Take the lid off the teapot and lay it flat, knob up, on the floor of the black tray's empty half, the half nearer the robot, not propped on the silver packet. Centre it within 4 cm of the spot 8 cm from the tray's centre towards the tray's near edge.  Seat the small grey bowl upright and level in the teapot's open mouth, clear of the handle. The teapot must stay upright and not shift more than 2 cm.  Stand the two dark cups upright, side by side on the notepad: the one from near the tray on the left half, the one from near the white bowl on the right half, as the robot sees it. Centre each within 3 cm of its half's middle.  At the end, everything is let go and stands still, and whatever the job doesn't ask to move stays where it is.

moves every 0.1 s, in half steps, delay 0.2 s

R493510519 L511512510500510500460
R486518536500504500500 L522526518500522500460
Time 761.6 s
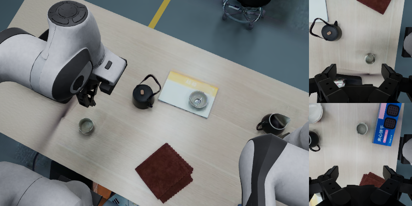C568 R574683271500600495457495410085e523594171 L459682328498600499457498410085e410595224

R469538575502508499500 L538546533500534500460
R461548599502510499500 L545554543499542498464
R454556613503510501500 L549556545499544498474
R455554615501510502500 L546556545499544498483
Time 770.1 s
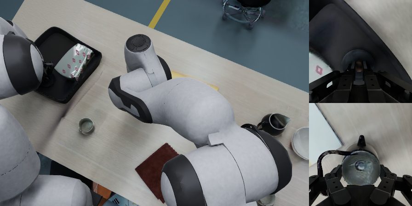C568 R487741353500600500419500441069e527616261 L386751374500600500406500467012e421604304

L500498500500500500513
R500476500 L498478501
R500454500 L498458501
R504418494 L501426497
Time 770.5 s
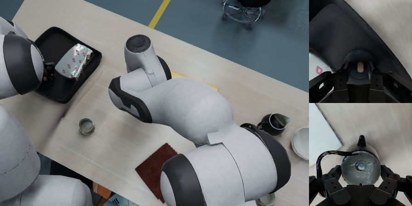C568 R487741353500600500419500442076e527615260 L386751374500600500406500467034e421603302

R507398488 L501412493
R544418457500494500500 L514414478498496501540
R576450428498488501500 L527426465498492501540
R601490405498476501506 L547454446500490500540
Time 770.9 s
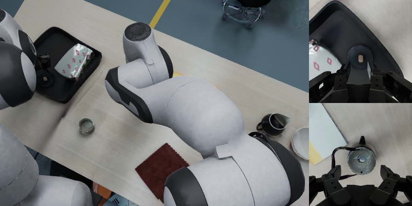C568 R490723351501600500420501440076e529607251 L387734374500600500406500466037e421597291

R599498406501462502506 L554474436500488500534
R596500405501458502500 L556490431500486500525
R598500404501460502500 L556494436501484502516
R601500405501460502500 L556494437500486500507
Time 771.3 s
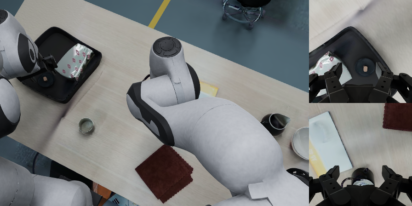C568 R511722332501600499437500423082e535596235 L398728362500600500410500457073e420590276

R599500406501458502500 L557494435500486500500
R599500406501458502500 L556492437502486499500
R600498408501460502500 L557492435503486501500
R600500408501460502500 L555494434501486502500
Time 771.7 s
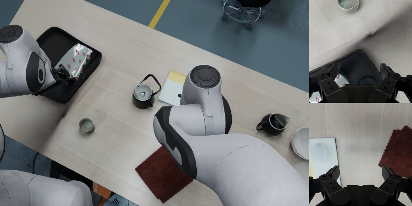C568 R533722312501600499464499407082e536590219 L410727348500600500415500448080e419588262

R598500408503460501500 L556494436500486500500
R600500408503460501500 L556494437500486500500
R601500405501458502500 L556494436500484500500
R602500407500458500500 L553510439500486500500
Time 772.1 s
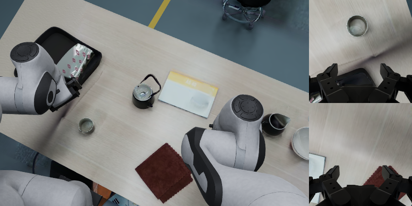C568 R554723293500600500493500400082e536588204 L422727335500600500421500439080e418588248

R602502409500458500500 L548524448496488502500
R558500445500476500500 L528520471500494500500
R560500445501478502500 L516534488e373516545
R575500430500464500500 L505554493e366520578
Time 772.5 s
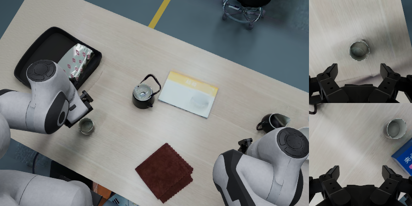C568 R574723275500600500519500402082e537588192 L432730324499600498426498433080e415589242

R604516403500468500500 L506554486e396516570
R597526411502476499500 L509546487e435512558
R554564452500486500500 L504526494e464508535
R534592473 L498506501
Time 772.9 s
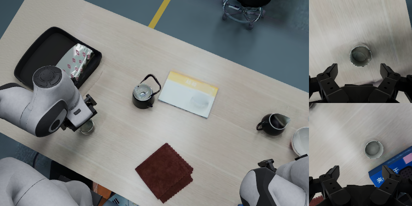C568 R591726260500600500540500408082e540588191 L433736323500600499426499433080e404590248

R513566494 L495496504
R504518503
R498482505
R496492497
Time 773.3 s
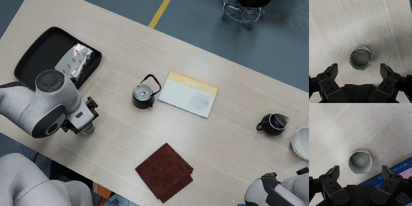C568 R595738256500600499542499409082e547588203 L433737323500600500426500433080e401591252

R498504496
hold
hold
hold
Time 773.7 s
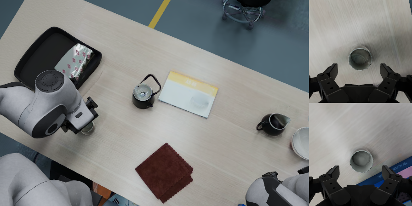C568 R595737256499600499542500409082e546588201 L433737323500600500426500433080e401591252

hold
R502518499 L499520498
R505538496 L498540496
R503562496 L500562496
R501570502 L504568500
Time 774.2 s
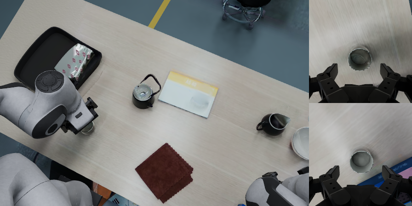C568 R595740255499600499542500409082e549589206 L432741323500600499426500433080e405591257

R501554506 L504546503
R503524505 L501528506e550506549
R502512504 L496514506e522504527
R500506500 L494510505e508504521
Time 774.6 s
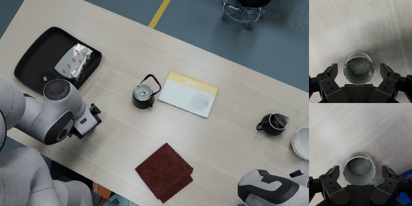C568 R595752256500600499542499409082e555592221 L434750322500600499426499433080e419590273

R497508499 L494514505
L496514506
R499500503502500499460 L496512506503500501460e472512529
R499500503502500499460 L498510505503500501460e468510526
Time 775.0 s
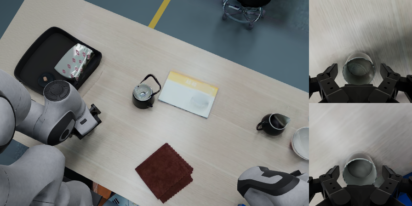C568 R596753255500600499542500409082e555593223 L433751322500600499426499433080e419591277

R500502500500500500460 L496508502503500501460e476508520
R499502498498500501460 L495504503501500502460
R500500500500500500460 L498498505502500499460
R498500501500500500460 L499498503500500500460
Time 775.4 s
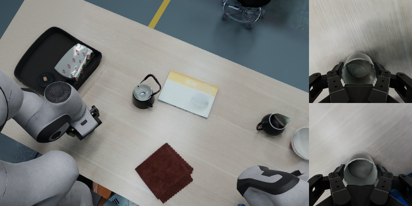C568 R596753255500600500542500409055e555593223 L433753322500600500426500433055e416592280

R498500501500500500460 L499498503502500499460
R500500500500500500460 L501498502500500500460
hold
hold
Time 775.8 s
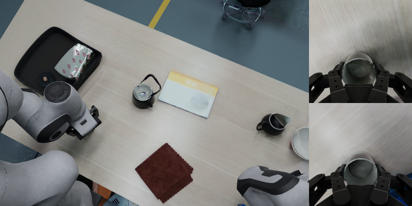C568 R596753256500600500542500409055e555593223 L433753322500600499426500433055e416592280

hold
hold
R500482500 L503490505504500500490
R500482500 L501486502
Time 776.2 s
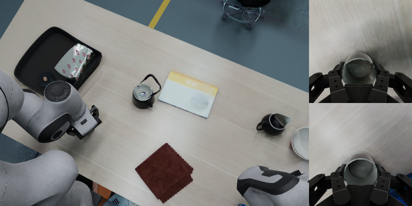C568 R596753256500600500542500409055e555592222 L433753322500600499426500433055e417591279

R496486500 L496486497
R496500500 L497492495498500501490
R498486501 L501474502e400502453
R499454503 L502432504e296522367
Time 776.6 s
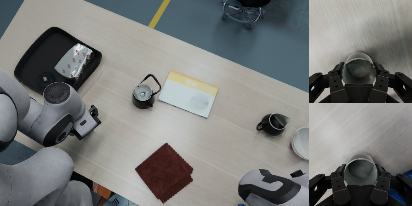C568 R596750255500600500542500409055e553591216 L433751322500600501426501433055e417591275

R497432499 L499384516e242550291
R496426497 L508344549511498504490e266560273
R496434502 L518316574519496511490e310566281
R488440517498506501490 L545332603521484516490e401534368
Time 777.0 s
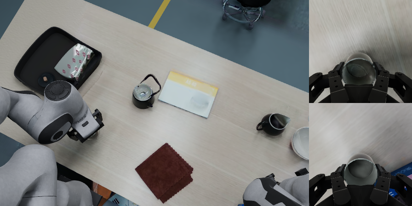C568 R596739256500600501542501409055e549588203 L440748316507599490424499435055e401593268

R484442527498510501490 L574368602517470516490e492502466
R477456540498512501490 L614430580507468510490e574468562
R471472551498514501490 L634490553498474505490
R466488559498514501490 L618504552499472503490
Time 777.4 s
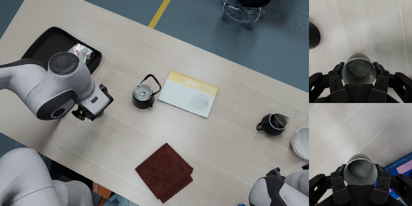C568 R593727261500600500537500407055e543588192 L455724333501600500436501423055e392596257

R469496559500514500490 L608488559501470497490
R470500559500514500490 L609488556499472498490
R469500559500514500490 L615492554500472500490
R470500561498514501490 L620492555500474500490
